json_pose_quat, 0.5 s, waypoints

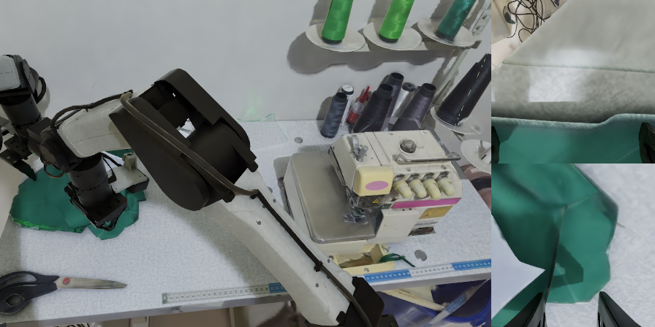R 313 149 37, 3 4 -100, -76 -65 -5, 36. L 492 290 20, 0 0 -100, 76 -65 0, 93. Camera -93 -20 654, 64 -17 -75, -16 -98 8
{"right": {"position": [0.313, 0.149, 0.037], "rotation": [0.025, -0.909, 0.416, -0.003], "gripper": 0.036}, "left": {"position": [0.492, 0.290, 0.020], "rotation": [0.001, -0.907, -0.420, 0.001], "gripper": 0.093}}

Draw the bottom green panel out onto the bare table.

{"right": {"position": [0.303, 0.140, 0.009], "rotation": [-0.001, -0.911, 0.412, 0.002], "gripper": 0.000}, "left": {"position": [0.485, 0.290, -0.007], "rotation": [0.003, -0.908, -0.420, 0.009]}}
